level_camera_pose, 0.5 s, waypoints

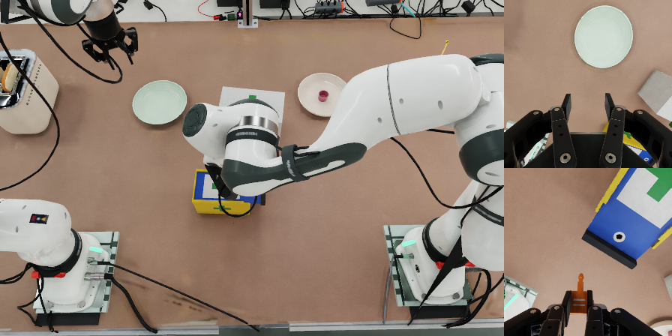R 55 855 385, 47 88 5, -45 19 87, 21. L -366 741 689, 0 100 0, 94 0 35, 49. Camera 1070, 0 90 44, 100 0 0
R514714346547588505455519587021 L409685422500600500594500535049

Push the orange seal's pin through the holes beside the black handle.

R499717350565573521468502595000 L408685422500600500594500535050
